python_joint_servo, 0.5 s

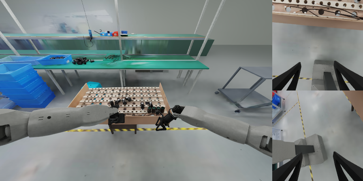R joints -57 -51 87 89 -55 -35 51, 507 -110 258, -23 68 -69, 84 -23 -50, 65. L joints 82 55 -111 -110 137 14 -59, 536 205 295, 31 4 -95, 10 -100 -1, 71. Torso joints -195. Base. Camera 157 59 927, 77 0 -64, 0 -100 0
right.servo_j([-0.999, -0.887, 1.511, 1.545, -0.953, -0.613, 0.887])
right.gripper.move(0.065)
left.servo_j([1.427, 0.951, -1.940, -1.923, 2.395, 0.237, -1.033])
left.gripper.move(0.071)
torso.move(-0.195)
base.move(0.000, 0.000, 0.000)

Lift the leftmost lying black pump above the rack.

right.gripper.move(0.066)
left.gripper.move(0.072)
base.move(0.022, -0.012, 0.000)
